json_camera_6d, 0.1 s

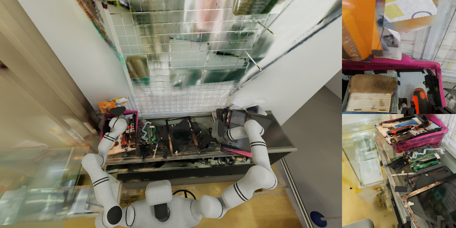R 174 177 864, -64 34 69, 25 -76 60, 48. L -333 53 1097, -11 -1 99, 98 -18 11, 29. Camera 1022, -3 -63 -78
{"right": {"position": [0.174, 0.177, 0.864], "rotation": [-0.725, -0.557, -0.405, 0.246, -0.758, 0.604], "gripper": 0.048}, "left": {"position": [-0.333, 0.053, 1.097], "rotation": [-0.177, -0.984, -0.026, 0.978, -0.178, 0.109], "gripper": 0.029}}

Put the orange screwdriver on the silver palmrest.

{"right": {"position": [0.174, 0.177, 0.864], "rotation": [-0.725, -0.557, -0.404, 0.246, -0.758, 0.604], "gripper": 0.048}, "left": {"position": [-0.334, 0.056, 1.102], "rotation": [-0.174, -0.984, -0.025, 0.978, -0.176, 0.111], "gripper": 0.000}}
